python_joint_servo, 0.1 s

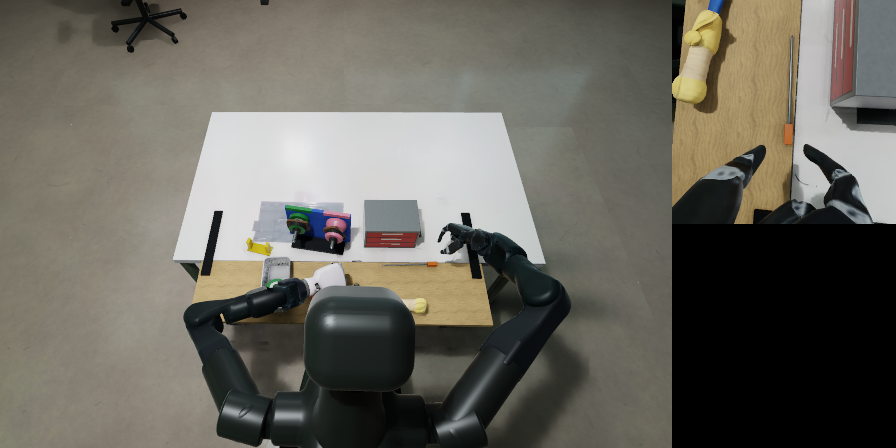R joints -92 -58 118 23 52 2 8, 547 -282 135, -10 38 -92, 99 9 -8, 33, tips 8 89 174, 9 141 188, -5 90 119, -23 94 124, -42 95 121. L joints -54 41 -65 -14 66 -5 -19, 443 58 59, 52 6 -85, 22 -97 6, 16, tips -14 113 164, -14 157 172, 1 110 113, 22 112 112, 38 116 113. Camera -89 12 1257, 53 4 -85, 4 -100 -1
right.servo_j([-1.609, -1.016, 2.055, 0.396, 0.916, 0.030, 0.132])
right.gripper.move(0.033)
right.move_thumb(0.008, 0.089, 0.174)
right.move_index(0.009, 0.141, 0.188)
right.move_middle(-0.005, 0.090, 0.119)
right.move_ring(-0.023, 0.094, 0.124)
right.move_little(-0.042, 0.095, 0.121)
left.servo_j([-0.948, 0.717, -1.142, -0.236, 1.150, -0.089, -0.338])
left.gripper.move(0.016)
left.move_thumb(-0.014, 0.113, 0.164)
left.move_index(-0.014, 0.157, 0.172)
left.move_middle(0.001, 0.110, 0.113)
left.move_ring(0.022, 0.112, 0.112)
left.move_little(0.038, 0.116, 0.113)

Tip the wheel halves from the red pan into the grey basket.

right.gripper.move(0.030)
right.move_index(0.009, 0.142, 0.189)
left.servo_j([-0.949, 0.715, -1.177, -0.226, 1.163, -0.067, -0.325])
left.gripper.move(0.000)
